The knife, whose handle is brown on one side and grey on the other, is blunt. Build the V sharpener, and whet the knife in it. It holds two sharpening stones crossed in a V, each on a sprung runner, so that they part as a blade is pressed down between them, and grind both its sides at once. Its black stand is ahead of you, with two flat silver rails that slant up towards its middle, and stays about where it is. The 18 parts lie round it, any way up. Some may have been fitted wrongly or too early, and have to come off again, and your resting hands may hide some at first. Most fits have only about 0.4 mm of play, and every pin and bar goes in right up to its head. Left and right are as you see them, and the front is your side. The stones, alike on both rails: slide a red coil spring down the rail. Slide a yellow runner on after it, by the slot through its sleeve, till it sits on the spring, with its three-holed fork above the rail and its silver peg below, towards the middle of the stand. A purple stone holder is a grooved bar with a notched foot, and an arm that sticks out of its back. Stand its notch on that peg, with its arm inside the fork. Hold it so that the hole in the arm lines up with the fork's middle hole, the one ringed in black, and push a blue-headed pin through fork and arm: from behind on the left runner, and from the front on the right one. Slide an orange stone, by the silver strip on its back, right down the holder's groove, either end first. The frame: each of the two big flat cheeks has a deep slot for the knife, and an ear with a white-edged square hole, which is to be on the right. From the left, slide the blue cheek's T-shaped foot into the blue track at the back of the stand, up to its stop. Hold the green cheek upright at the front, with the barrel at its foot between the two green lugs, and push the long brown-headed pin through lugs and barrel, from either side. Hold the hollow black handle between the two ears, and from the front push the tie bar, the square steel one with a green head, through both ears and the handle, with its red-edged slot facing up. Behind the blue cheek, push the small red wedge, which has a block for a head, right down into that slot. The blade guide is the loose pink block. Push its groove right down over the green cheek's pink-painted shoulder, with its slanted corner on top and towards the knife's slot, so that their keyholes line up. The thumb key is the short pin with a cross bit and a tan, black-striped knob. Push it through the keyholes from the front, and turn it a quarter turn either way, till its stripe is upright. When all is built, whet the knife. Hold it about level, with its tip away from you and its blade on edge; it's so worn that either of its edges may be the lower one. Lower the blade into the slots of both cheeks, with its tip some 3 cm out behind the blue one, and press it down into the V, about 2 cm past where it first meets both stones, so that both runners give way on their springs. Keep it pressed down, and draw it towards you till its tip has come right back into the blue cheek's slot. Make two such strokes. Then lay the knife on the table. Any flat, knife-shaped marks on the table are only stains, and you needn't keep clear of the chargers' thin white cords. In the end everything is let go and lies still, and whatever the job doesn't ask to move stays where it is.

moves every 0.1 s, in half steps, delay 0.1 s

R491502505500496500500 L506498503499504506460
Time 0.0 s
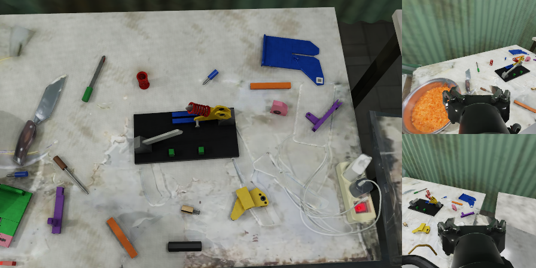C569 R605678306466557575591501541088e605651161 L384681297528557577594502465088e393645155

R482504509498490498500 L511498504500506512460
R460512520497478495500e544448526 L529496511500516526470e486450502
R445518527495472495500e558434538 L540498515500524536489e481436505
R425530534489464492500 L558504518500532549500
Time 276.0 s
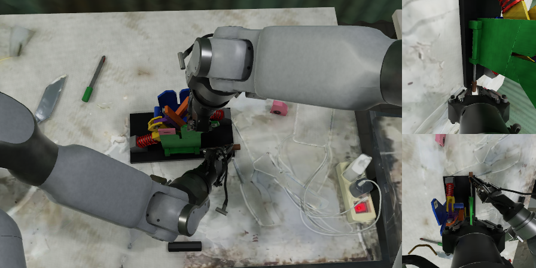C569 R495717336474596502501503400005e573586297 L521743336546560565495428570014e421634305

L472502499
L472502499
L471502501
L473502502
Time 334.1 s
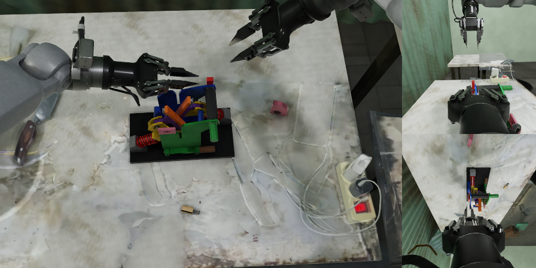C569 R517680360435576500503502400034e610606284 L498700359597524502502501400016e390631288

R601604493496520487500 L383494458498504512500
R599606492496520489500 L379508447500504512500
R594610494498520489500e536546468 L382530441498504514500
R594614496498520487500e534550469 L385544438498504514500
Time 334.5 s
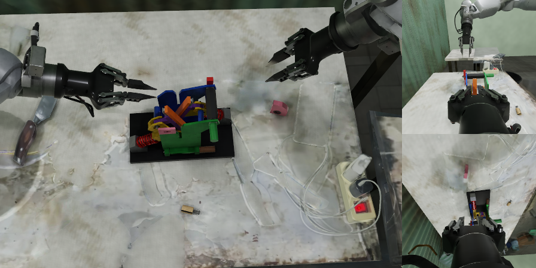C569 R538700359442581507489501401034e617612277 L475700350595532499499500400016e380626277

R576610495497518491500 L402552445498504512500
R565606497497518491500 L413556449498504510500
R549594498497514491500 L435552463498504510500
R535578500499512494500 L448550471497502508500e487520480
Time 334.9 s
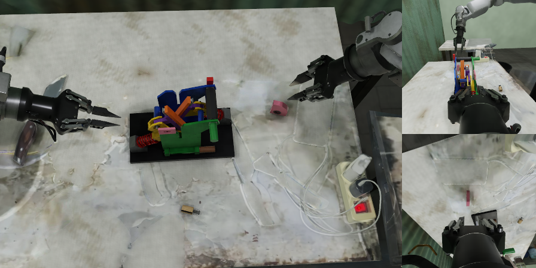C569 R553722359450585513476501403034e621620273 L456710339592540495495499400016e374626269

R516552503500506498500 L469534482e490520486
R506536501498504498500 L479524490
R502516502 L490510496
R502506500e502510498 L496504499
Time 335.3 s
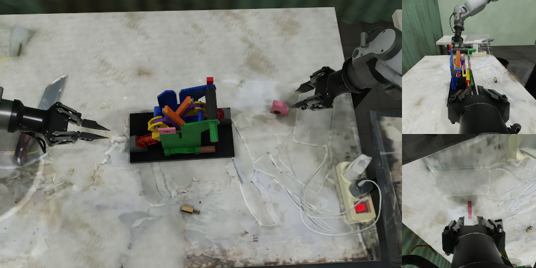C569 R556732359453587515472501404034e621623274 L451716335591542494494498400016e372629267

Re505510495
hold
hold
hold
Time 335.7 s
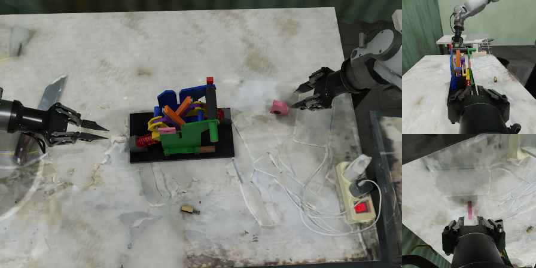C569 R556732359453587515472501404034e621624274 L450717335591542494494498400016e372629267

R498510500
R491520503
R483534505
R476540508500498502500
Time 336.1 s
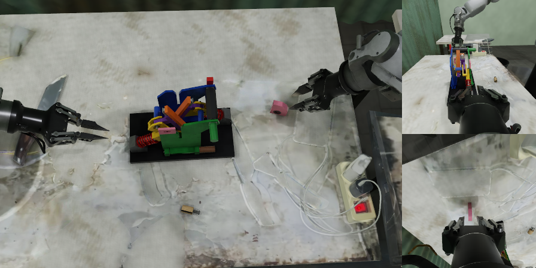C569 R555735360453587515471501404034e620625276 L450717335591542494494498400016e372629267

R479538506
R485532508
R489520506
R491512503
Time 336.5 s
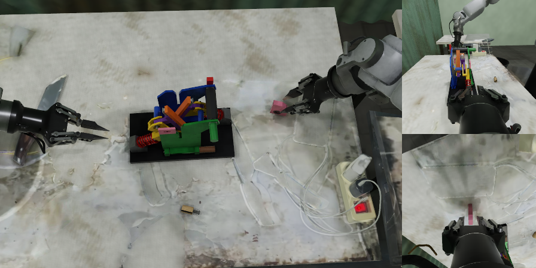C569 R552742360452587514472501404034e618628279 L450717335591542494494498400016e372629267

R495504503502502502466
R495502503500500502466
R498500502500500500477
R498498502500500500490
